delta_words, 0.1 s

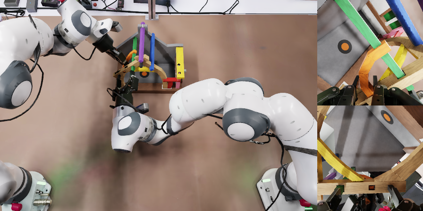R -136 970 635, -3 4 100, -69 72 -5, 88. L -141 969 699, 59 77 -23, 53 -59 -61, 26. Camera 1147, 1 89 45, 100 -1 0

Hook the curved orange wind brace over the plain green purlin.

R right 2 up 2 tipaway 0 close 1 L up 8 away 10 tipaway 1 ccw 1 tipright 1 open 1
